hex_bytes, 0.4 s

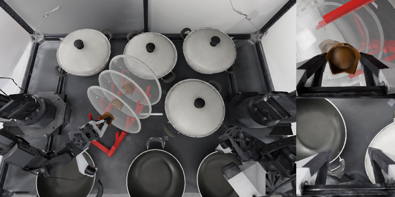R 229 470 -45, -19 97 -14, -59 0 81, 56. L -151 542 77, 65 42 64, -54 84 -1, 50. Camera 691, 0 96 28, 100 0 0

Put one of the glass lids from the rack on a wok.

8008008008008008000076C85827777DA80780C77C
